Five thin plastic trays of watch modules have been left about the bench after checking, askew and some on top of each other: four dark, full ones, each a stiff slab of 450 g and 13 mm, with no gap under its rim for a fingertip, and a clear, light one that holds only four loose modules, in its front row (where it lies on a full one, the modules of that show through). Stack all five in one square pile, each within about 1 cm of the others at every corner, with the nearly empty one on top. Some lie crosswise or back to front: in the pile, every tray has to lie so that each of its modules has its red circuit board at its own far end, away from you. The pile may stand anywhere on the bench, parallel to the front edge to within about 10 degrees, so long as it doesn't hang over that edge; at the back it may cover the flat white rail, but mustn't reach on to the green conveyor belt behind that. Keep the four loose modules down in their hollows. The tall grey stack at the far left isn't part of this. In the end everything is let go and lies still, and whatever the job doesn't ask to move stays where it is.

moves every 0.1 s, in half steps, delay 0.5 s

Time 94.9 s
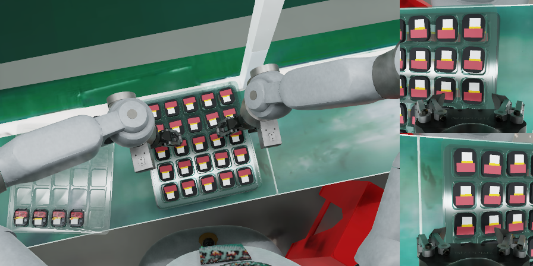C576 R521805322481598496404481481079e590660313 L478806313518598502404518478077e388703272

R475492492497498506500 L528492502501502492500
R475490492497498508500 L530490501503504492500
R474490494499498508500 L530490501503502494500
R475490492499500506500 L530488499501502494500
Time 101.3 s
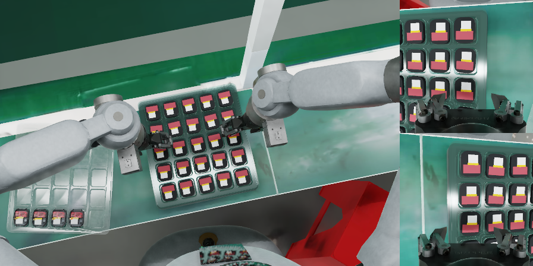C576 R524804322478597496404478481076e597663311 L473805312521598502404521480075e384702266

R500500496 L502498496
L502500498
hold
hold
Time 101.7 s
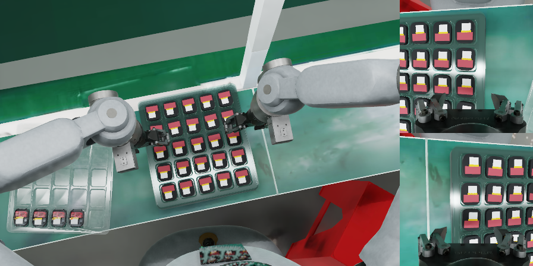C576 R525800323478598496404478481076e599660310 L472801312521598502404521480075e383701265

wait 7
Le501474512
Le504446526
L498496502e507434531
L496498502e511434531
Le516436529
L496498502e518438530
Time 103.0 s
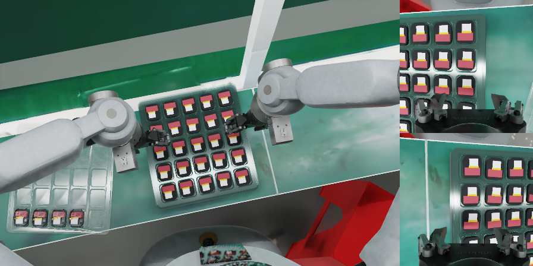C576 R525800322478597496404478481076e600660309 L473801311522598502404522481075e383698266

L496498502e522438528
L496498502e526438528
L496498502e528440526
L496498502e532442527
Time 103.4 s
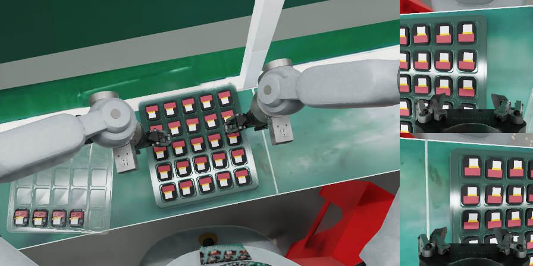C576 R525800322478597496404478481076e600660309 L473801311522598502404522481075e385686272

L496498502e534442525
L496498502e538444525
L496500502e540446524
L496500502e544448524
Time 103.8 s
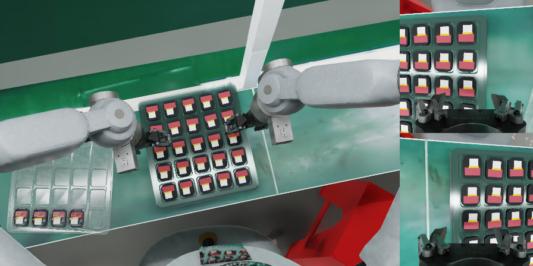C576 R525800322478597496404478481076e600660309 L473801311522598502404522481075e391674278

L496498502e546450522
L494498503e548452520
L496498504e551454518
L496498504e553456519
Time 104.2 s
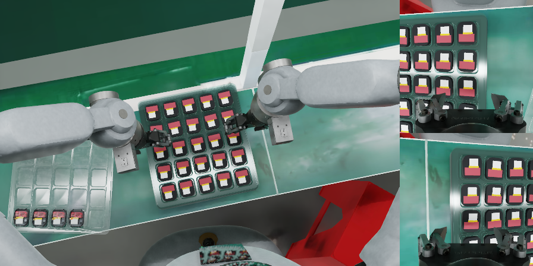C576 R525800322478597496404478481076e600660309 L473801311522598502404522481075e398662283

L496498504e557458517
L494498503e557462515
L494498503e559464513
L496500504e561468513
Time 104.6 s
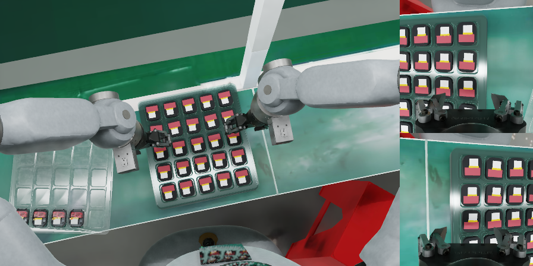C576 R525800322478597496404478481076e600660309 L473801311522598502404522481075e410651289

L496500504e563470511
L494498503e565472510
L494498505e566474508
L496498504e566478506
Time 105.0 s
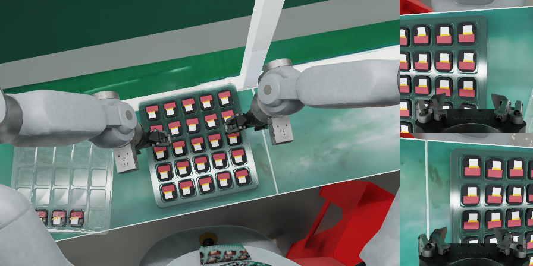C576 R525800322478597496404478481076e600660309 L473801311522598502404522481075e423644292

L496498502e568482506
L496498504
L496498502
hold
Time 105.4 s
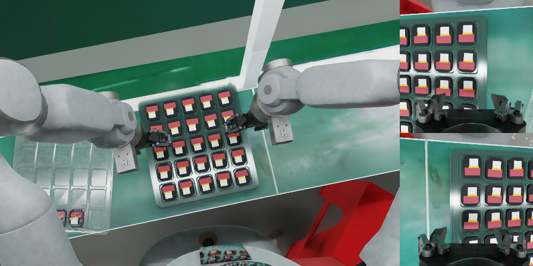C576 R525800322478597496404478481076e600660309 L473801311522598502404522481075e434640294

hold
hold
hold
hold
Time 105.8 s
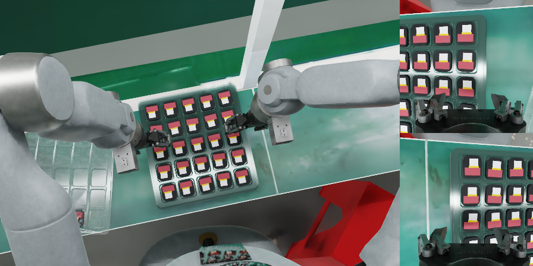C576 R525800322478597496404478481076e599660310 L473801311521598502404521481075e443637295

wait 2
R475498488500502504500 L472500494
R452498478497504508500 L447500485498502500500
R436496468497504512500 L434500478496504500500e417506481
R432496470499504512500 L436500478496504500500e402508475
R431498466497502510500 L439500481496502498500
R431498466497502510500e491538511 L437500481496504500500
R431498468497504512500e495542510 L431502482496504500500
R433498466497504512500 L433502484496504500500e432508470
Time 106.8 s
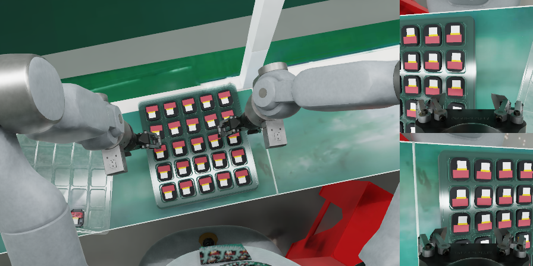C576 R516800318472596496405472484076e598663311 L462801308521598500404521483075e435637293

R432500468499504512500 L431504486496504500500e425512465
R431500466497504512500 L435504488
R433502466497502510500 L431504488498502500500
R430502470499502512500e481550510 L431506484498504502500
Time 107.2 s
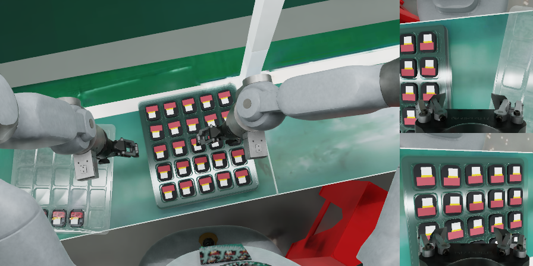C576 R504799313466594495407465487076e595667313 L451801304522597497403522486075e423638288

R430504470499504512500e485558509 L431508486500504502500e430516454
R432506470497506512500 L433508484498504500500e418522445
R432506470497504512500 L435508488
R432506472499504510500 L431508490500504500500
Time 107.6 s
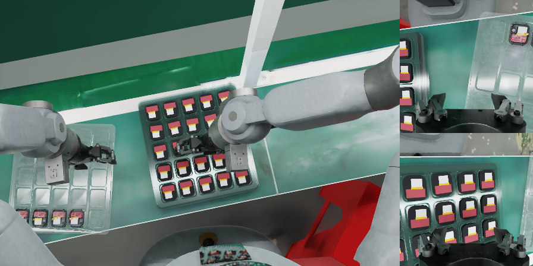C576 R490799306458591495410458490076e591675315 L437802299523597493403522488075e411639282

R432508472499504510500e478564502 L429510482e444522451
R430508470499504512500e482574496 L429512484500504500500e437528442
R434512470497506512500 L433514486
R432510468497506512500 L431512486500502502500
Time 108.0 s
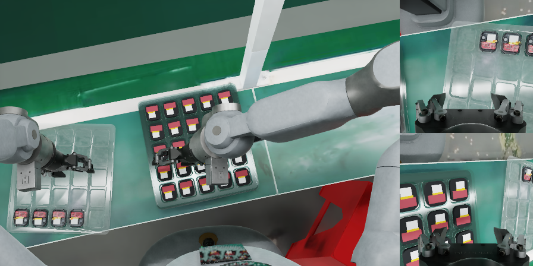C576 R476800300450587495414450494076e586685317 L423803296522597491403521491075e400642274

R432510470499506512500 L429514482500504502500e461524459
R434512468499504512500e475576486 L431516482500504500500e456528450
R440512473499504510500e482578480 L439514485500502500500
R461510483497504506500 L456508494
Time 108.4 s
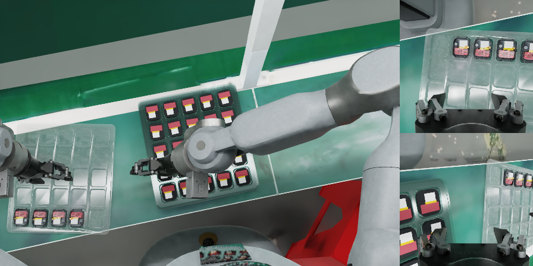C576 R462802294443582496418443497076e581696317 L410806291523597490403522494075e390646266

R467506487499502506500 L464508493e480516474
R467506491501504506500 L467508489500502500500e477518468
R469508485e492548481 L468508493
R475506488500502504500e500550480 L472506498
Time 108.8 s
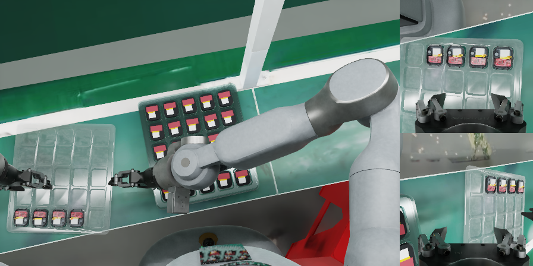C576 R449804287436577497423436500076e575708315 L396809287522597488402522498075e384651258

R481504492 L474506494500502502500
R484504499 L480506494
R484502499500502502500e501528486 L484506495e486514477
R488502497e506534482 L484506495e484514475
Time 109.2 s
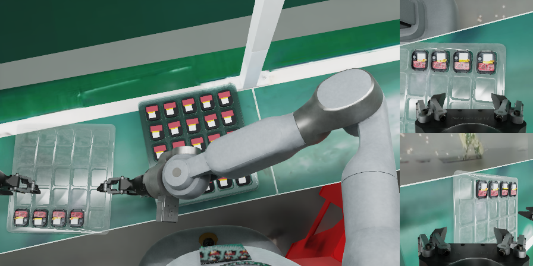C576 R443805285434575499425434500076e572714314 L391810285522597488402522499075e381653255

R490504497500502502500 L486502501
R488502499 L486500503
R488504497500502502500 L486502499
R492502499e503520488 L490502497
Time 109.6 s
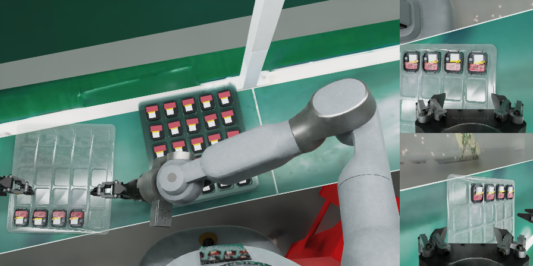C576 R440806283433574499426433502076e571721311 L387811283521597487402521499075e380654254

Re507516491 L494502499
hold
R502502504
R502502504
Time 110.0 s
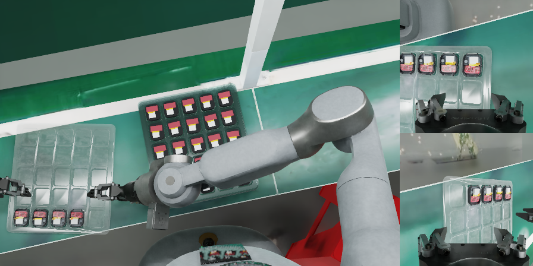C576 R438806282432573499427432502076e571725309 L385811283521597487402521499075e379656252

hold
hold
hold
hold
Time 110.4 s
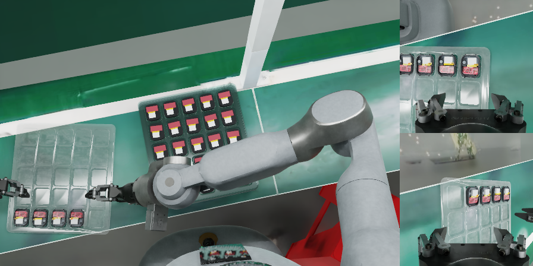C576 R438806282431573499427431503076e572727308 L385811283521597488402521499075e379656251

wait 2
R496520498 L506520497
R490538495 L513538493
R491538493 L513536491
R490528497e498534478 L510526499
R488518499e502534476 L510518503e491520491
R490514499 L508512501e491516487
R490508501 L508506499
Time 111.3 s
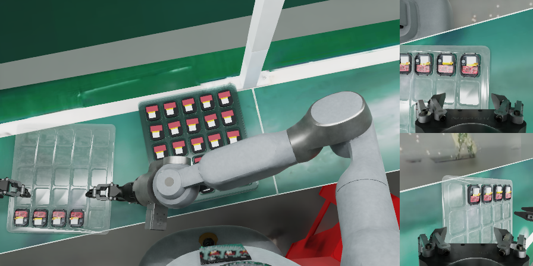C576 R437811282431573499427432503076e571729306 L386816282521597488402521500075e378659252

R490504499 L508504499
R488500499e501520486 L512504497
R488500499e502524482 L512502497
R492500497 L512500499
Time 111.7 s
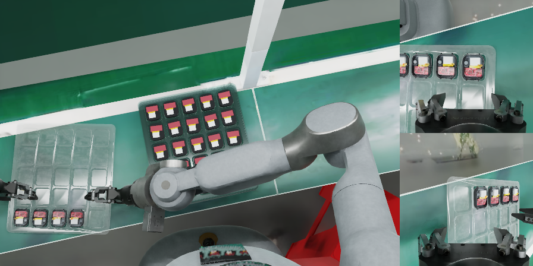C576 R435815282432573499427432503076e570734303 L388820282521597488402521499075e377663252

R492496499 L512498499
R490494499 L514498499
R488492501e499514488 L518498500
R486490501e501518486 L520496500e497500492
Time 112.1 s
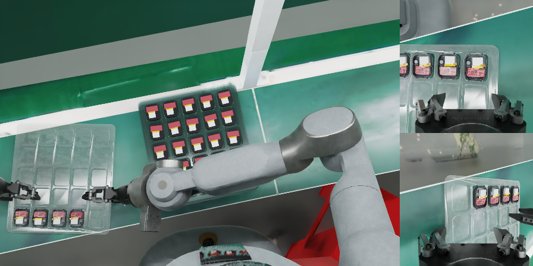C576 R433815282432573499427432502076e569736302 L389820282520597488402520499075e377663252

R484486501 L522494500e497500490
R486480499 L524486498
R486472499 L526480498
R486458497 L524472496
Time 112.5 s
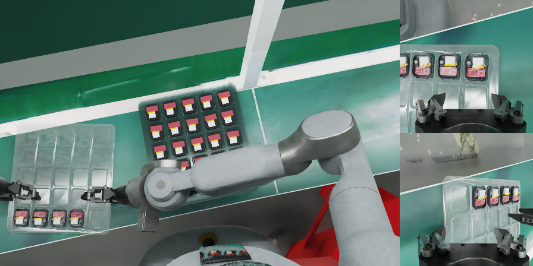C576 R433815282433574499426433502077e569738301 L389821282519597488402519499075e377663251

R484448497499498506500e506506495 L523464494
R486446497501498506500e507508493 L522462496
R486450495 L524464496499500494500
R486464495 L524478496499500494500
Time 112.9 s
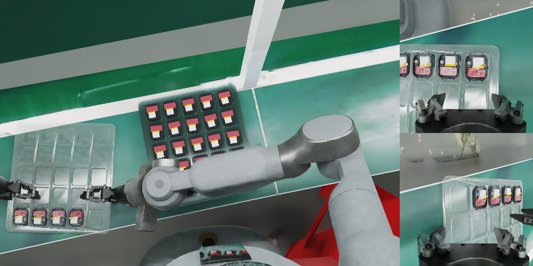C576 R432814282433575500425433503077e569739299 L389818282518598488402518499075e376661249

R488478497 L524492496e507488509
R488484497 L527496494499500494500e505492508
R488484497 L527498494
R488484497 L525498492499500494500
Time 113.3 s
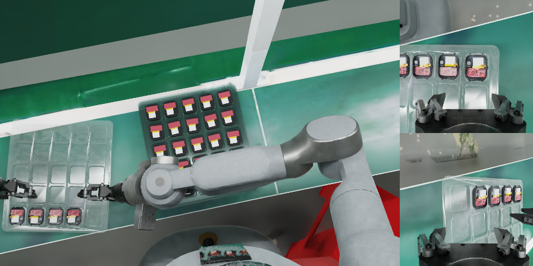C576 R432807282433574500426433502077e570739299 L389811282518598488402518499076e377657248

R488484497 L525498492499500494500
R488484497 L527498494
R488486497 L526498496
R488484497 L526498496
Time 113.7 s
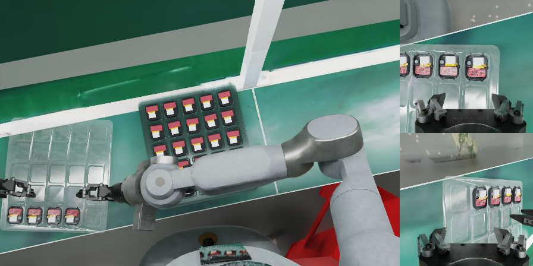C576 R432807282433574500426433502077e570739299 L389811283518598488402518500076e378656248

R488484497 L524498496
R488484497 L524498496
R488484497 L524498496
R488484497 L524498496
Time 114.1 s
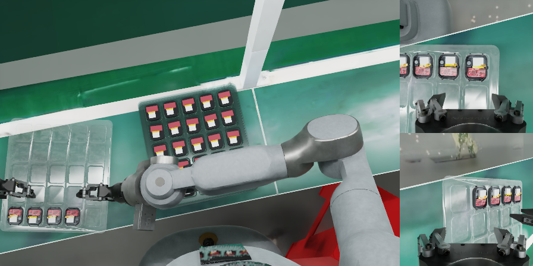C576 R433806282433574499426433502077e572738300 L389811282518598488402518500076e378655248

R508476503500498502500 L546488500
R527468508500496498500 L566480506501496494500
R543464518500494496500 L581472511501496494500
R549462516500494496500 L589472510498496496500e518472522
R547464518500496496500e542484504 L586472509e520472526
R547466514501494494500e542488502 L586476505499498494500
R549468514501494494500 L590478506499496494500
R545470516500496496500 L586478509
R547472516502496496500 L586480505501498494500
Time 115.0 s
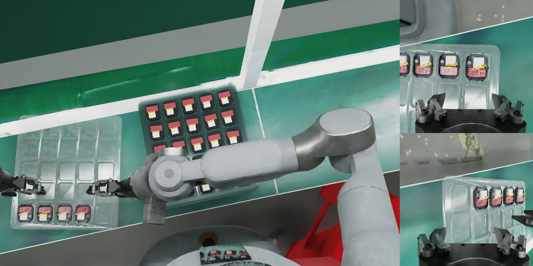C576 R442803286437578497422437501077e577735302 L399807285519598489402518496076e379653249

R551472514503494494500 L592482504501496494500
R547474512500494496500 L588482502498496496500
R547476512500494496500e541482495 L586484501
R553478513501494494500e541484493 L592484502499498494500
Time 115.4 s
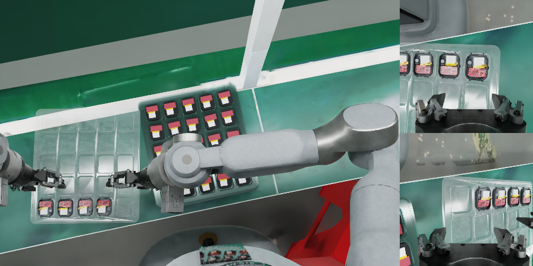C576 R455800289443582495418443498077e586730303 L412803288519598489402518494076e383649254

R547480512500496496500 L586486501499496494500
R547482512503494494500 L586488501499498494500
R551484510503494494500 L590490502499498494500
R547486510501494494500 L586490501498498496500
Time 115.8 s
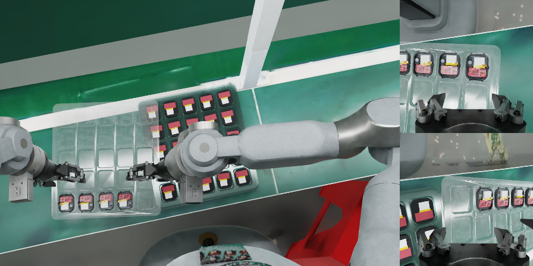C576 R468797293450586494414449495077e594725303 L426800290519598490402518490076e386647259

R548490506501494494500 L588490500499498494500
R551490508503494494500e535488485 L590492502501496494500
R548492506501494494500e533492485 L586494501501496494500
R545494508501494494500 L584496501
